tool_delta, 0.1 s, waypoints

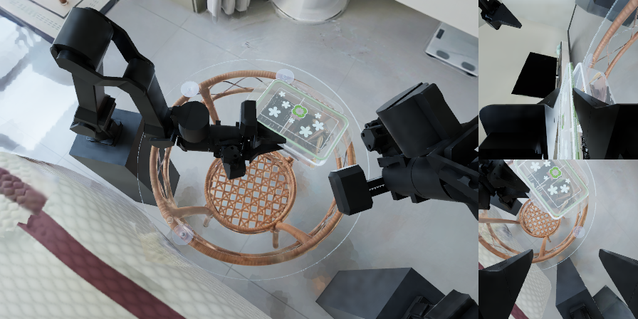R 214 501 152, -9 95 30, 95 0 31, 85. L 83 624 258, 100 9 -4, -10 97 -23, 16. Camera 721, 0 94 33, 100 0 0

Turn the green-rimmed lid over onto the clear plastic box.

R500499500500500500501 L504501497500499500522
